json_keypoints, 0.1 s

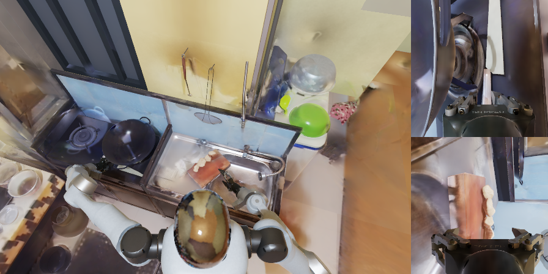R 420 -100 216, 74 54 -41, 33 24 91, 102. L 590 577 124, 61 -32 -73, -66 31 -69, 28. Camera -122 -12 1498, 53 -1 -85, -4 -100 -2
{"right": {"points": [331.7, -164.7, 264.8, 400.4, -114.6, 160.5, 440.5, -85.9, 271.9]}, "left": {"points": [517.1, 615.7, 211.2, 574.1, 584.5, 107.5, 605.6, 569.5, 140.4]}}

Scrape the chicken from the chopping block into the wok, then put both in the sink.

{"right": {"points": [331.8, -164.9, 265.0, 400.6, -114.7, 160.7, 440.6, -86.0, 272.1]}, "left": {"points": [517.4, 615.9, 211.2, 573.9, 584.8, 107.2, 606.0, 569.5, 140.6]}}
